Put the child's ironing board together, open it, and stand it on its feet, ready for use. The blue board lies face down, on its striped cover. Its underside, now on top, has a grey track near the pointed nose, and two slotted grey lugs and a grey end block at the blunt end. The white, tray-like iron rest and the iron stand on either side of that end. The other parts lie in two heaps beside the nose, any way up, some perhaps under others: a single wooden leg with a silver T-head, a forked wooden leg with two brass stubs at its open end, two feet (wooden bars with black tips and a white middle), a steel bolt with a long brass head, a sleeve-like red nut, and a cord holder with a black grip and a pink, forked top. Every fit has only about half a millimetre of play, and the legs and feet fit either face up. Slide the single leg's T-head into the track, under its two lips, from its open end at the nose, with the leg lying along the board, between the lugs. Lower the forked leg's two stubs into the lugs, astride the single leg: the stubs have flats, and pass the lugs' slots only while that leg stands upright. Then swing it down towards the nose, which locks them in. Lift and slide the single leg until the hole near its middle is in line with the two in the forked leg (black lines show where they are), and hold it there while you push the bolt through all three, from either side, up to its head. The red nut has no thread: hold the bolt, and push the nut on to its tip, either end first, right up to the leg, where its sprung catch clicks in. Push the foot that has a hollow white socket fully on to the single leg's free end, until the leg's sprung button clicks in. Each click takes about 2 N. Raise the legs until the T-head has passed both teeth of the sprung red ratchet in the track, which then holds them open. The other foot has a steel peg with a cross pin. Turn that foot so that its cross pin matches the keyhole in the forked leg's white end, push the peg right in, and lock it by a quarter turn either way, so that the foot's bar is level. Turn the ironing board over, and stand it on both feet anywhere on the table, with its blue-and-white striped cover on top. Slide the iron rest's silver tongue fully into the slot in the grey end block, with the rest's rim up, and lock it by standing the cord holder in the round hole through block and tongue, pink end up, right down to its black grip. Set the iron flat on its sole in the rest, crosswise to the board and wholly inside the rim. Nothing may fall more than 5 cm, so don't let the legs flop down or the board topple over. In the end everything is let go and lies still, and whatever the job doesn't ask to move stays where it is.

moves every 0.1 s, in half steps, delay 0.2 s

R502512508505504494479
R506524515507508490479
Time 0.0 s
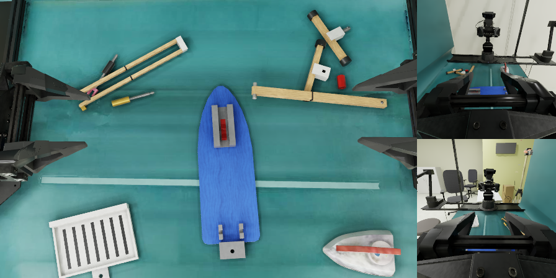C575 R544618288400493498498498600056 L459627289600500501501495400056

R514558535516514477489
R521580550522520467500
R529600562525522457500
R532610566525522449500
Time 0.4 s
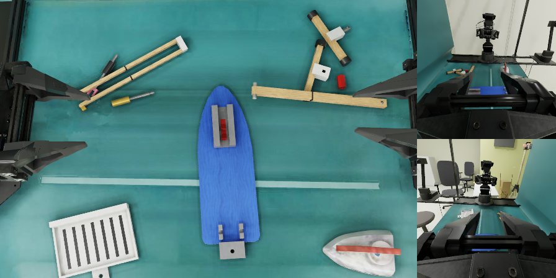C575 R545624292400502503502491600036 L459627289600500501501495400056

R534614565519518444500
R536612565514514442500
R531604558505512446500
R522578541493506462500
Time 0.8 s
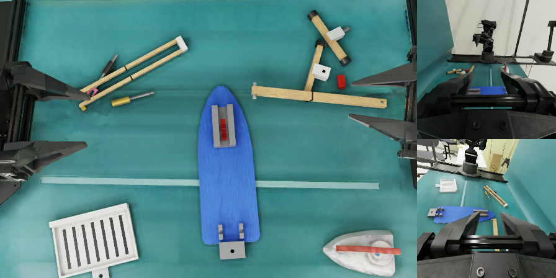C575 R550643303406530518509472596036 L459627289600500501501495400056

R525580543484506461500
R529594550473508456500
R531606558465510452500
R527592557458510464500
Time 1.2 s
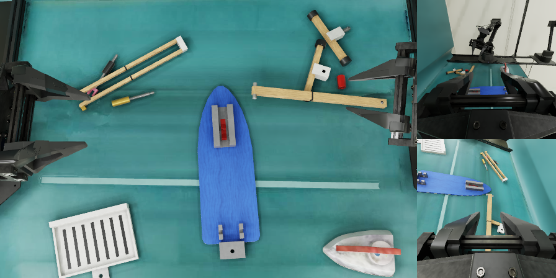C575 R556660312420556521503468595036 L459627289600500501501495400056

R523584552455508474500
R514558542461508488500
R507538531472508496500
R499514517485504500500
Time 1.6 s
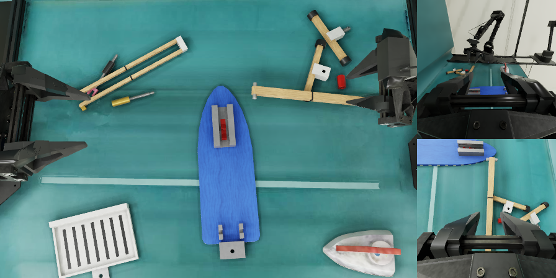C575 R562678321438578509502489599036 L459627289600500501501495400056

R494500508492502502500
R493492506
R493490506
R493490506
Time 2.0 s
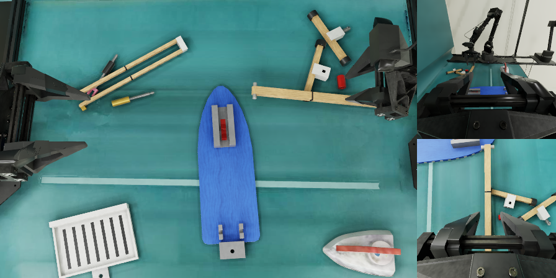C575 R563683324440580503504499600036 L459627289600500501501495400056

R493490506
R495492506
R497494503
hold
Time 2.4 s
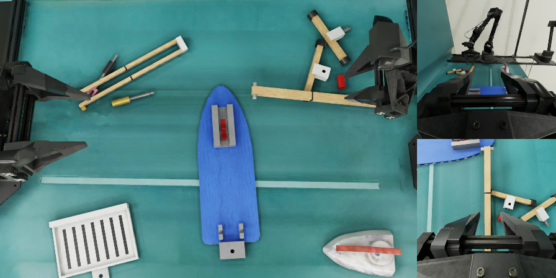C575 R562682324439579503504500600036 L459627289600500501501495400056

hold
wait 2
R498504499502500501500
R496510495504500499500
R495518491503502497500
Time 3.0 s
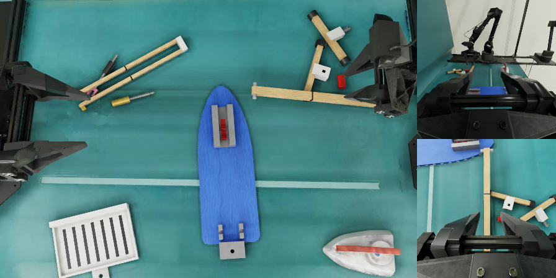C575 R562682324438579503504499600036 L459627289600500501501495400056

R495530483503500497500
R499538482
R502540485
R505542488
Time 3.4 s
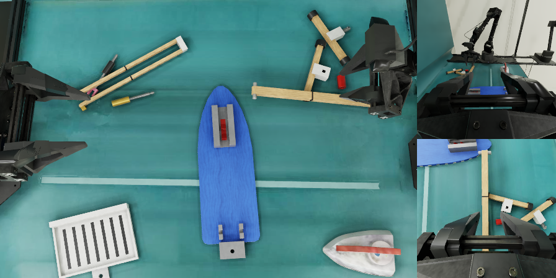C575 R560683325438578507505495600036 L459627289600500501501495400056

R505542488
R507540488
R506538486495502497500
R508530485496502495500
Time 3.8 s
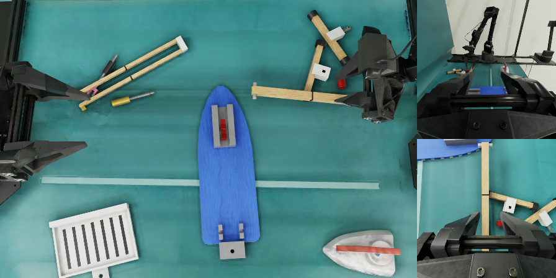C575 R560689325438578508505494600036 L459627289600500501501495400056

R508524485496500495500
R508516483
R508514483
R508512483
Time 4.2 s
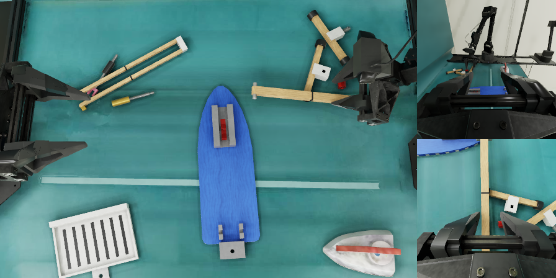C575 R559693325439579508506494600036 L459627289600500501501495400056

R508510483
R510510483
R510510485
R505506488
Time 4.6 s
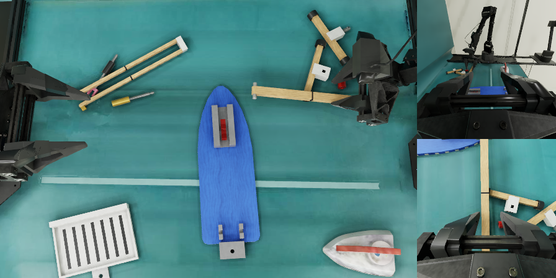C575 R559693325439579508506495600036 L459627289600500501501495400056

R504504493
R503502495
hold
hold
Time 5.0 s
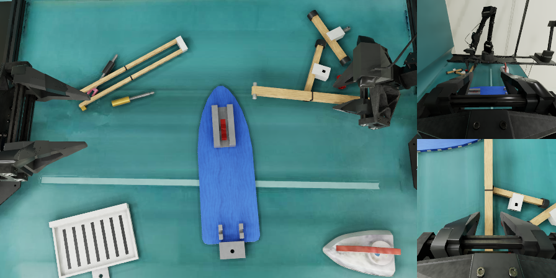C575 R560694324440580507505495600036 L459627289600500501501495400056

hold
R500500500500500500464
R498500501500502500463
R500500500500500500478
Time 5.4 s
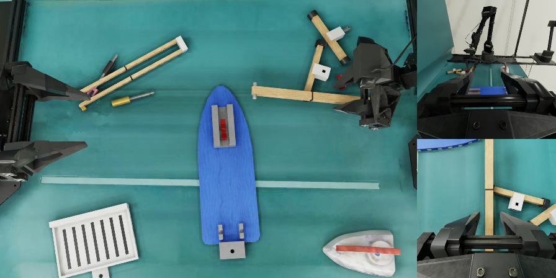C575 R560694323440580506505495600029 L459627289600500501501495400056

R500500500500500500485
R500500500498500501485
R500500500498500501485
L503504503
